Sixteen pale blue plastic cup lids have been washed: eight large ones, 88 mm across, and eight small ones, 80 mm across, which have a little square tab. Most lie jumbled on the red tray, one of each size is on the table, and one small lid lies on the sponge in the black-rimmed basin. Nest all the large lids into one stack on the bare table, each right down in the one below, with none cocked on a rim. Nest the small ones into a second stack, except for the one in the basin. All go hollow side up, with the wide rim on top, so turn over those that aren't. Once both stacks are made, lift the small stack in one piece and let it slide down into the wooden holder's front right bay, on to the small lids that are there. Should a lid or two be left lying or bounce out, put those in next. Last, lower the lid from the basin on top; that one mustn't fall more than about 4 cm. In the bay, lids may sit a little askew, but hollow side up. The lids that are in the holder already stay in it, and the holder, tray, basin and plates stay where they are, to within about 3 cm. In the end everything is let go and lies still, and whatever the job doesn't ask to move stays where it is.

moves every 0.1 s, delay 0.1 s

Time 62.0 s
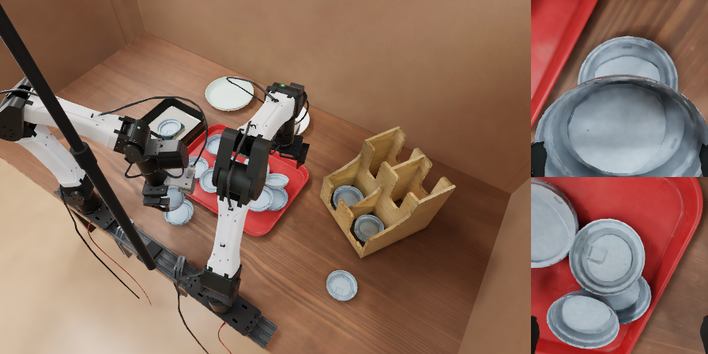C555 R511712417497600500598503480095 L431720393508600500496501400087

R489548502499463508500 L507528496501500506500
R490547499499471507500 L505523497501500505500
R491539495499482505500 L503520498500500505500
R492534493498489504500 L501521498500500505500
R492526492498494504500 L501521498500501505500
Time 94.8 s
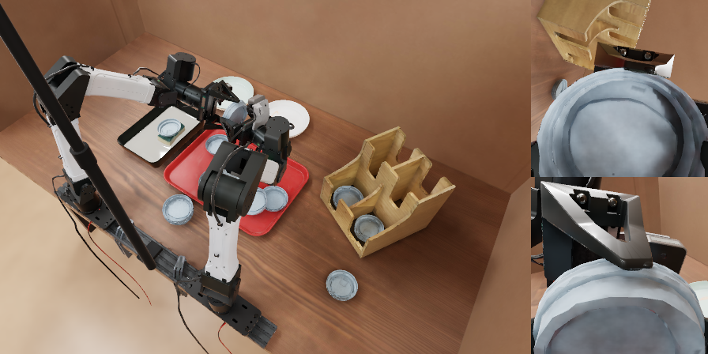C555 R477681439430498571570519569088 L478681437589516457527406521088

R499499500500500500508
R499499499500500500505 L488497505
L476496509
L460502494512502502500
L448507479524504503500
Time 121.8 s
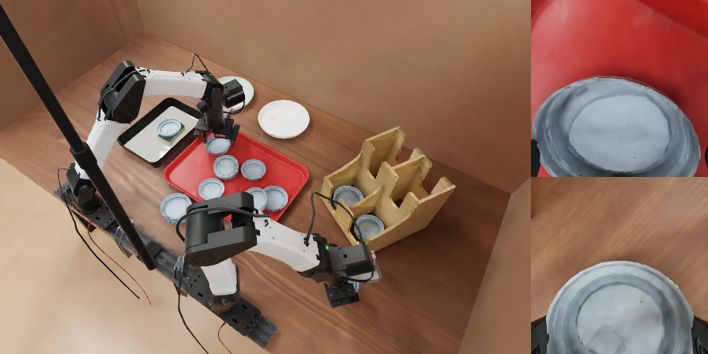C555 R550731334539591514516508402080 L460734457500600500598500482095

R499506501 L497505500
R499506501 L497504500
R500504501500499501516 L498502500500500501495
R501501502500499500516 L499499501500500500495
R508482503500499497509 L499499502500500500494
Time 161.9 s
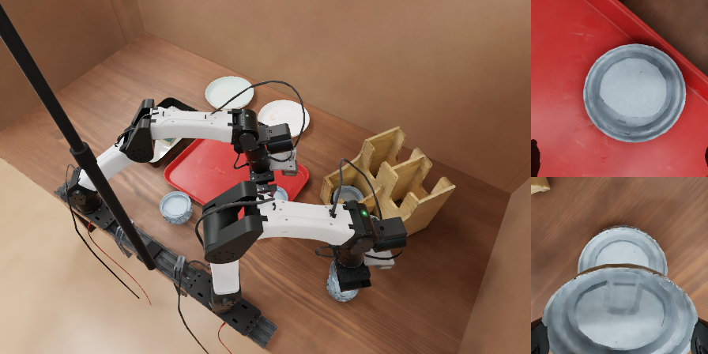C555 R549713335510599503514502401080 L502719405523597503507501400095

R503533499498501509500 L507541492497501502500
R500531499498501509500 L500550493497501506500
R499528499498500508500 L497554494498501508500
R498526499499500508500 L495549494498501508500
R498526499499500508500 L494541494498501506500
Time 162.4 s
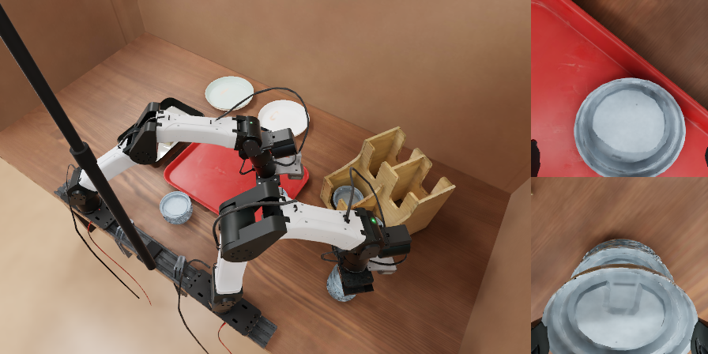C555 R550722335503600502513502401080 L507726404526596502506500400095

R497520499499500507500 L494534495498500506500
R497515499499500505500 L492530494498500506500
R498510500499500504500 L493527495498501506500
R498510500499500504500 L493527495498501506500
R498510500499500504500 L493527494498501506500
R498509500499500504500 L493527495498500506500
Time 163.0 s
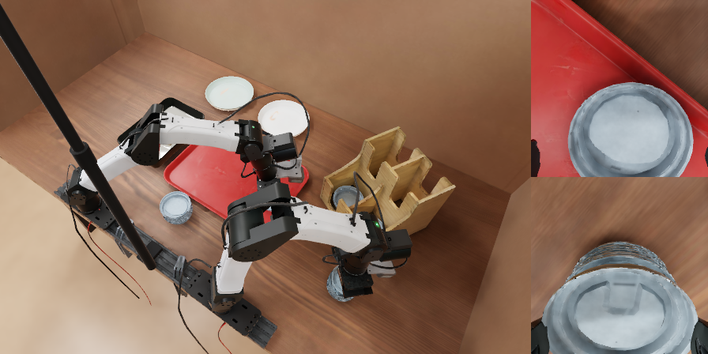C555 R550725335500600502513502401080 L507727404527596502506500400095

R499507500499500502516 L493527495498500506500
R500503500500500501516 L493523495499500505500
R508486501500500497509 L495515496499500503495
R515470502501500494500 L499506498499500501495
R515455502501500494500 L501501500500500500494
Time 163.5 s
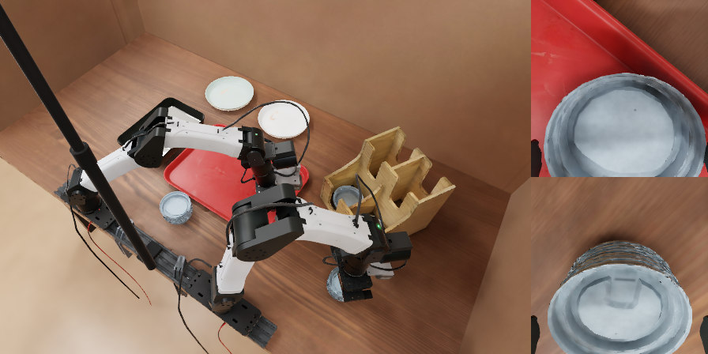C555 R550726335497600502513502401095 L505734403521598500505499400091

R511446501501500494500 L501500501500499500494
R502451500500500497500 L505482501500499496494
R497458500500500498500 L509465502501499493495
R499472500500500497500 L500448501501500494495
R503481500500500495500 L491432500501500494507
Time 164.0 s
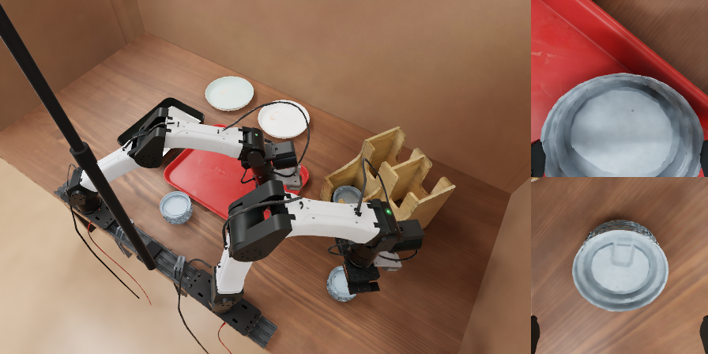C555 R549713334493600501513502401095 L504734403520598500506499400088

R505484500500500495500 L472426498501501492500
R505485500500500495500 L456425496501502490500
R505485500500501495500 L434438493501502491500
R504485500500501495500 L422454491501503493500
R504487500500500495500 L414467490501504494500
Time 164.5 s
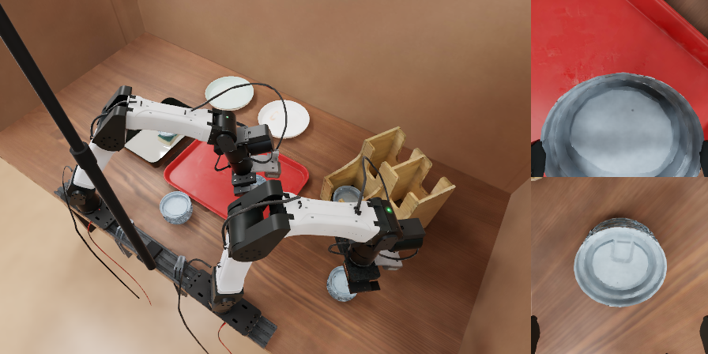C555 R550711335495600501513502401095 L482715400524597500505499400088

R503491499500500497500 L415470490501505494500
R501497499 L418470490501505492500
L421469490501506491500
L422471490502506491500
L422474490502505492500
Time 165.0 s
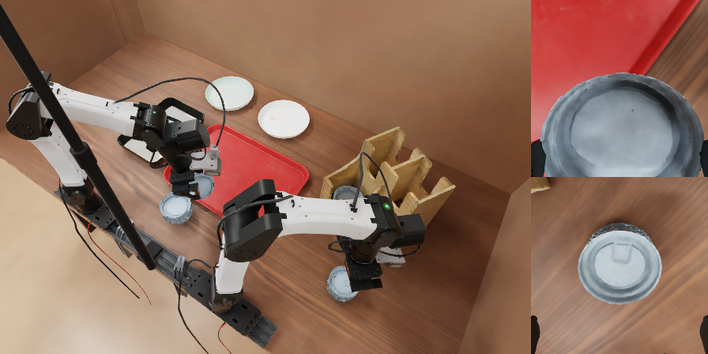C555 R550709335498600501513502401095 L446706396530596499501499400088

L432481492502505493500
L443486495502504494500
L463497498502502496500
L477506499502501497500
L488513501
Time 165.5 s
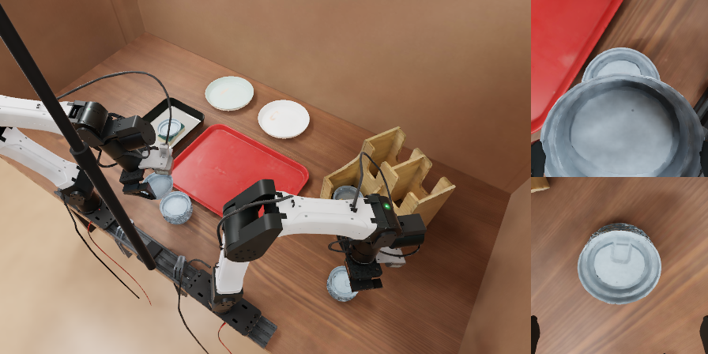C555 R550709334498600501513501401095 L424703392535594498496499400088

L493514502
L497507503
L497501503
L499496503501500497500
L499496503501500497500
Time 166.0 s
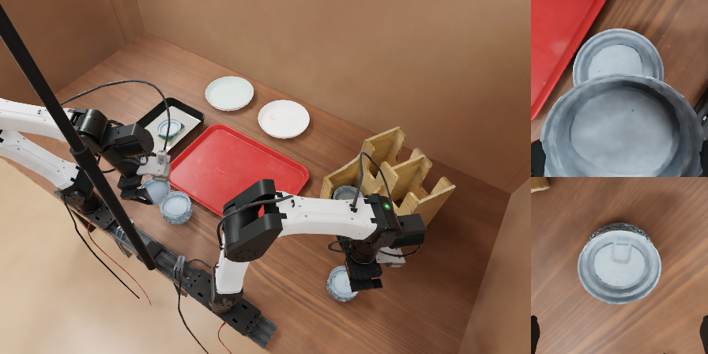C555 R550709334498600501513501401095 L422707392534594498496499400088

L499496503502500497500
L499496503502500497500
L500497503
L500499503
L500500502
hold
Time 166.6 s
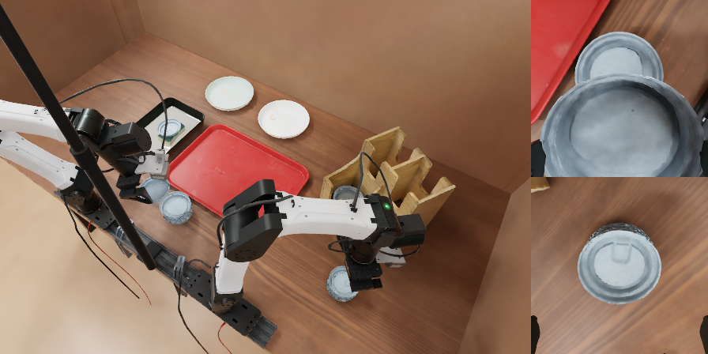C555 R550709334498600501513501401095 L422706392536593498496500400088

hold
hold
hold
hold
R494503499501500492500 L506507500500500501500
R488505499503500483500 L512513500500500502500
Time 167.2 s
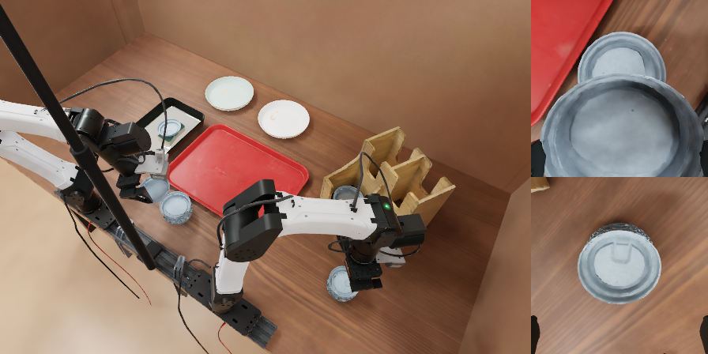C555 R550710334499600501513502401095 L423706393537593499496500400088

R477504497504500472500 L515521500500500505500
R472500497506500464500 L515525500501499507500
R472503497505500468500 L515525500501499508500
R476509498504500474500 L515524500501499507500
R485515499503500484500 L511521499500499507500
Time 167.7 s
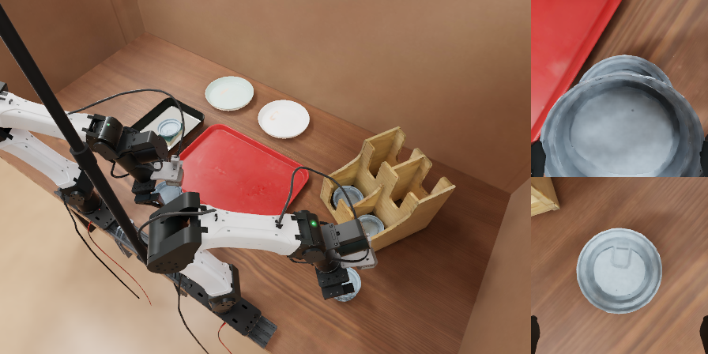C555 R542712333545589508514502401095 L431715393531595500496501400088

R490518500502499491500 L507517499500499506500
R498517501501499495500 L504515499500499506500
R500516501 L504514499500499505500
R500510501 L503514499500499506500
R499507501 L502515499500499506500
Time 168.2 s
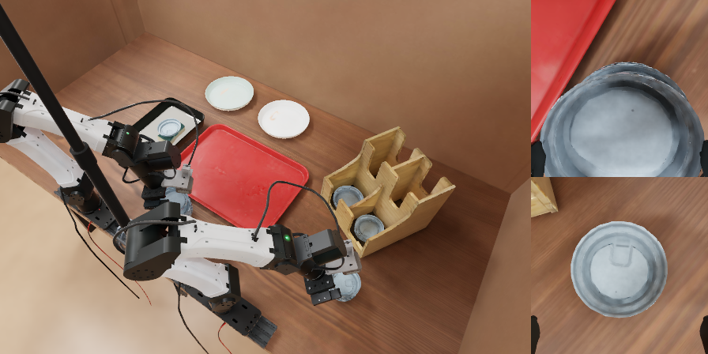C555 R540718333553584509514502401095 L432722393524597500496501400088

R499505501 L502510499500499504500
R499504501 L503504499
R499504501 L502501499
R500504501 L502501498
R500504501 L502502498
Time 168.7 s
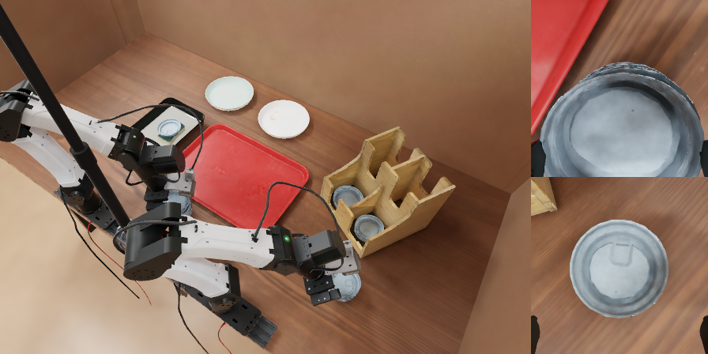C555 R540718333553584509514502401095 L432724393521598501496501400088

R499503501 L502502499
L502501499500499501514
L502500499499499500508
L503488499499500500505
L503478499
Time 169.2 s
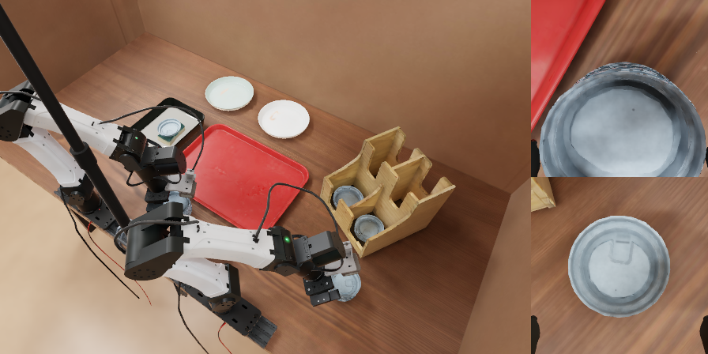C555 R540719333553585509514502401095 L432725393519598501497502400095

L501469499499500499495
L499464499499500498495
L495466499499500498494
L493470499499500498494
L495480499500500498494
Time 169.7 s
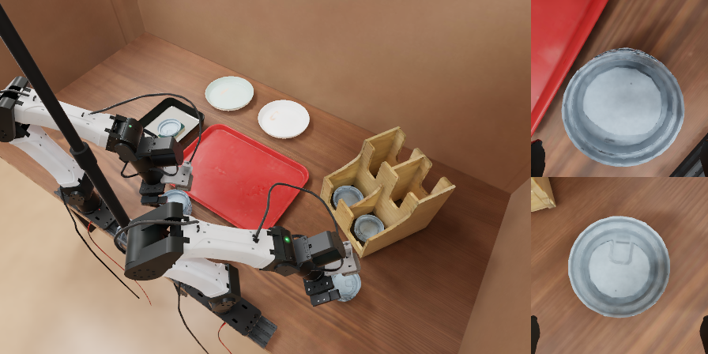C555 R540719333553585509514502401095 L430714393516599501497502400086

L499487499499500498494
L501491499499500498494
L501492500500500498494
L501492500500500498494
L500493500500500498494
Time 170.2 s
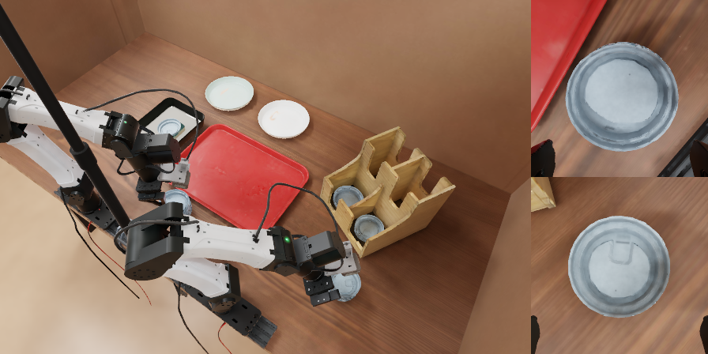C555 R540719333553585509514502401095 L429713393516599501497501400076

L501494500500500498494
L501496500500500499494
L500498500
hold
hold
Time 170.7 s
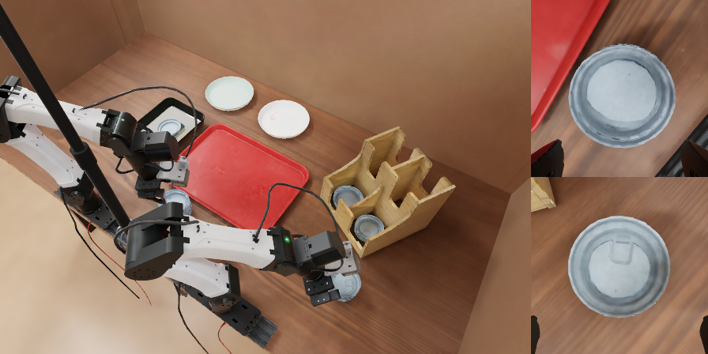C555 R540719333553585509514502401095 L429711393517598501497501400068

hold
R506511501 L501506500500500502495
R513524502 L503512500499500503495
R512533501 L504518500499500505494
R507536501500500505500 L505523500499500507494
R508529501500500503500 L504524500499500508494
